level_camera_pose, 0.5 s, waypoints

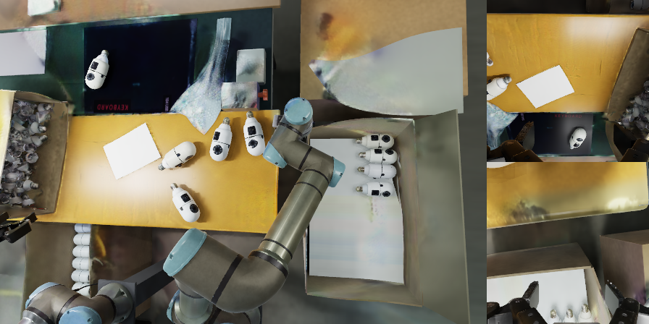R -14 1187 179, 2 100 -4, 16 4 99, 76. L -793 783 -91, 1 89 46, -100 0 2, 88. Camera 1192, -19 98 6, 98 19 0
R497797295502600496516504599076 L302696227501589546400500502088

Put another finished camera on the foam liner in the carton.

R462772291502600493521506598076
